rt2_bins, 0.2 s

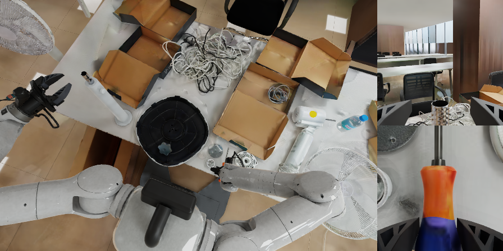R 244 -174 58, 17 1 -99, 9 -100 0, 33. L 280 521 505, 89 -46 7, -46 -89 0, 60. Camera 100 -35 1120, 29 12 -95, 37 -93 0

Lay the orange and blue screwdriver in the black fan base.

0 135 145 138 128 128 127 255 128 128 128 128 128 128 85
